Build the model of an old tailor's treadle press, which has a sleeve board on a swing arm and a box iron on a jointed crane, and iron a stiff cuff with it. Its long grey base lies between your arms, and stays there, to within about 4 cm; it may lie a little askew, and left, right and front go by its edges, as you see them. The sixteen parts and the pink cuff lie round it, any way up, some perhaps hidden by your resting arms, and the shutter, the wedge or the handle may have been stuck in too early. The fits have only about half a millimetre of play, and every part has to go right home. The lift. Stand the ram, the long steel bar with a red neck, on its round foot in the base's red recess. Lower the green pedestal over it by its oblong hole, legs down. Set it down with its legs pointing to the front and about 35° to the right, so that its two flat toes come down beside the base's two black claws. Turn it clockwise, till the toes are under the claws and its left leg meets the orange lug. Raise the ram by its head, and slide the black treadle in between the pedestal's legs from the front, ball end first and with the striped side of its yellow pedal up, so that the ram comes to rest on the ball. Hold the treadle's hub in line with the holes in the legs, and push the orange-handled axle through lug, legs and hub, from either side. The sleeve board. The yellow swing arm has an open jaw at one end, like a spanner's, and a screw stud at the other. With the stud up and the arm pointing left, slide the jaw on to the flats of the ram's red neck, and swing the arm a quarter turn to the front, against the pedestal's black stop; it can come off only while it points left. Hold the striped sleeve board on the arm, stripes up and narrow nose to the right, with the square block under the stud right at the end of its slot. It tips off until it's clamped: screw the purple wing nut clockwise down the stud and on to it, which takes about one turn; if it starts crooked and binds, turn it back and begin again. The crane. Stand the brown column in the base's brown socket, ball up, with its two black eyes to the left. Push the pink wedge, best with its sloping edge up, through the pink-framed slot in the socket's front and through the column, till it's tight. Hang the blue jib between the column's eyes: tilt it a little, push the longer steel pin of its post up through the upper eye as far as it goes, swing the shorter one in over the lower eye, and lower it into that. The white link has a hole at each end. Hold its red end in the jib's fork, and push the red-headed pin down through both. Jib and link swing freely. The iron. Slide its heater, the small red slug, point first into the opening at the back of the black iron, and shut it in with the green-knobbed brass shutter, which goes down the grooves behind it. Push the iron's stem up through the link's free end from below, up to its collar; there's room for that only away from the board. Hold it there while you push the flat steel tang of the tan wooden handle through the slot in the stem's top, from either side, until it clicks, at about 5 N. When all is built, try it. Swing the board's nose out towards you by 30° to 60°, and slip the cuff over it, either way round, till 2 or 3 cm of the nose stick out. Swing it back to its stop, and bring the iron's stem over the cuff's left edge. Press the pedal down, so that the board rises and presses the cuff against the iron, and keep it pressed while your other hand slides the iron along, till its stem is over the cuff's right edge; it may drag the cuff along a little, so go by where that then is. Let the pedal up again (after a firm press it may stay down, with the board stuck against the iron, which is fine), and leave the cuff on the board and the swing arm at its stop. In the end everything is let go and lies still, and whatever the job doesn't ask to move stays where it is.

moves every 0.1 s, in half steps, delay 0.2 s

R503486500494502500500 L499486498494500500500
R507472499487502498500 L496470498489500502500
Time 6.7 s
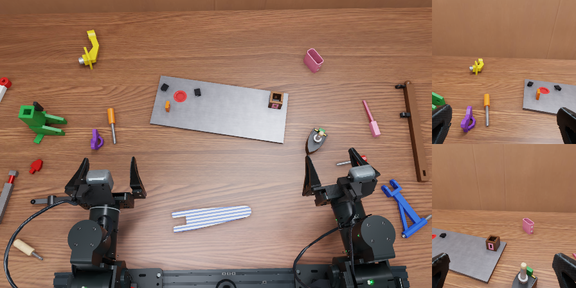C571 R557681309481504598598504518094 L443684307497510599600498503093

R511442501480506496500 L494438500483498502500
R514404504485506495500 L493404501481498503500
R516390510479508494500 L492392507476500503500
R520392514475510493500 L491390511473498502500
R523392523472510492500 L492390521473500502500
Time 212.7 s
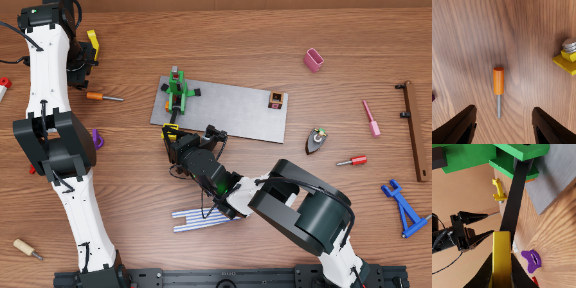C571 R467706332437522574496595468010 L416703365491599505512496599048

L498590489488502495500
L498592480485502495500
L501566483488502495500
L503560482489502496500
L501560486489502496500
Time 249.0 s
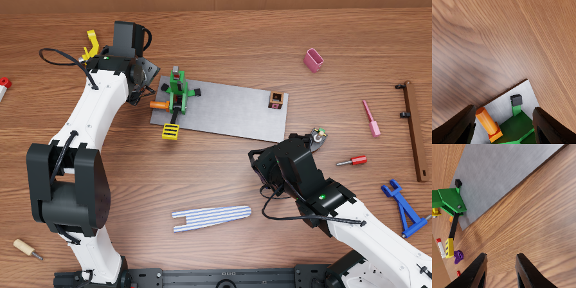C571 R522702314456571555554570453027 L450701364492589544559468574050

R534392524534472484500 L381548513493500556500
R535386531538468483500 L380550509491500556500
R545390527535468480500 L377546512493502559500
R541396528537470481500 L383546509492498555500
R542392530538468480500 L382548505491498556500
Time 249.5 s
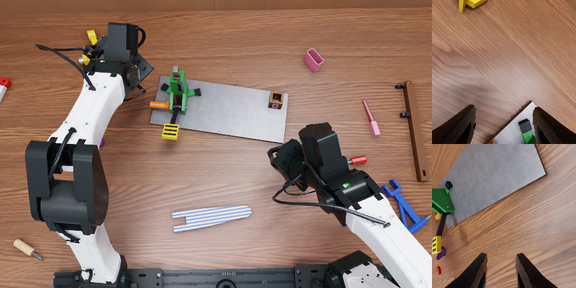C571 R535698313463581546568557455027 L444702371484583554574474562050

R552394526536466474500 L380548509492500558500
R546400529536468477500 L384548504491496553500
R549402532537466476500 L381550501489496555500
R558408527533466471500 L381550503491498556500
R551414527532468472500 L385550499489496552500
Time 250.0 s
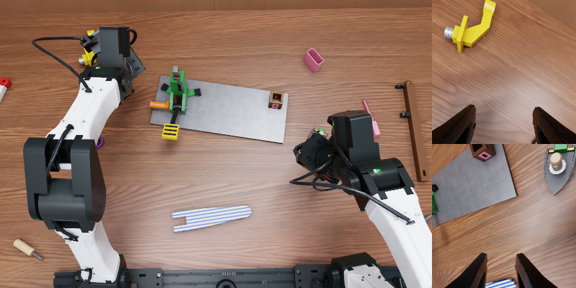C571 R547691313470586542580546462027 L437702376478575563585484549050

R555412529533468468500 L384552495487494552500
R565414528531468465500 L384552498489496552500
R560418530530470468500 L390550496488492547500
R566418530532470464500 L394556489484488543500
R573420526528468459500 L399556490485486540500
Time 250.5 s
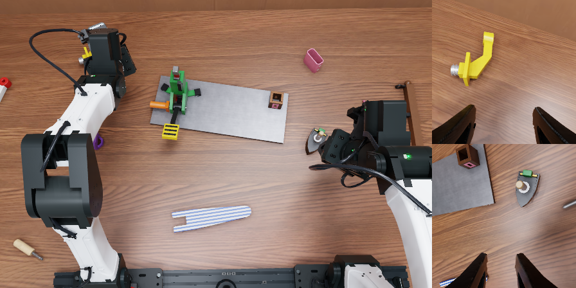C571 R560686313479590538590533471027 L430702381474565572593498536050

R568422526528472462500 L402554488486484536500
R563424527528472462500 L408556483485480529500
R558428521527474463500 L414554477483476523500
R555428521525476465500 L419552478485474519500
R548432522525476468500 L422550478486472518500
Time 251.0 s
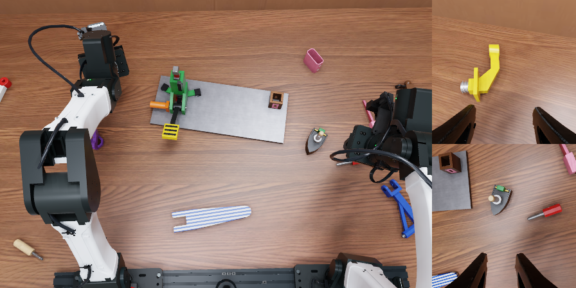C571 R572681313489593536596519480027 L427703383472561574595507530050

R534436524526480475500 L422550478486472518500
R528438520526482478500 L422550478488472516500
R527438519524484479500 L422550478488472516500
R528436520525486480500 L422550478488472516500
R528438520524486482500 L422550478488472516500
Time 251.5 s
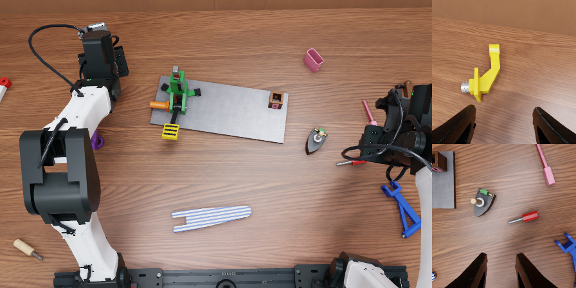C571 R578680313495593536599510486027 L427703383472561574595508530050

R526438520524486482500 L422550478488472516500
R526438520524486482500 L422550478488472516500
R523438520524488482500 L422548478488472516500
R517440520524488485500 L422548481488472516500
R511442519524488485500 L422548481488472516500
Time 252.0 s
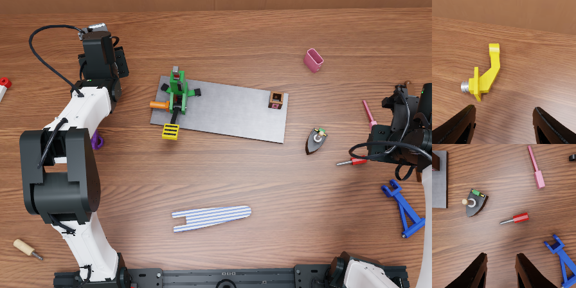C571 R582678313498593536599506489027 L427703383472561574595509529050

R510442518524490487500 L422548481488472516500
R510442518524490487500 L422548481488472516500
R509442519524490487500 L422548481488470516500
R510442521524490487500 L430538481489472515500
R510442521524492487500 L447514485495478515500
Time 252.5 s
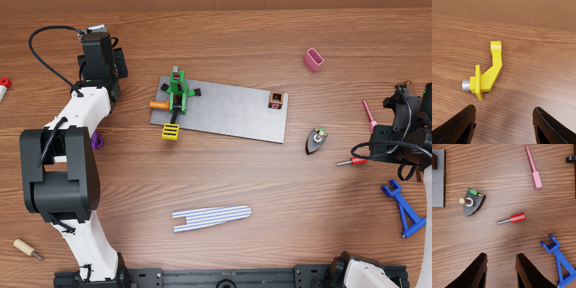C571 R582678313499594535599505490027 L425706382470563572595510531050

R509444519525492489500 L457500490498480513500
R509444519525492489500 L460500490498482513500
R509444519525492489500 L460500490498482513500
R509444519525492489500 L460500490498482513500
R509444519525492489500 L460500490498482513500
R509444519525492489500 L460500490498482513500
R506448516522492489500 L462500490498482513500
R504460510516494491500 L469502492498486510500
